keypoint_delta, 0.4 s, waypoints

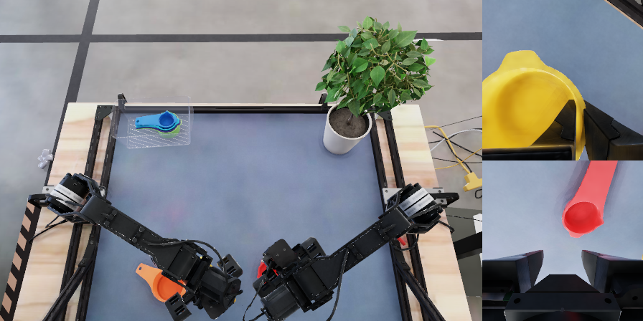R 104 927 139, -25 88 40, -80 4 -60, 48. L -65 937 53, 20 94 -27, -80 -1 -60, 3. Camera 1027, 1 91 42, 100 -1 0

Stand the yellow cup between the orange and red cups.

R500500500504500503496500497 L500522500503501502496500497
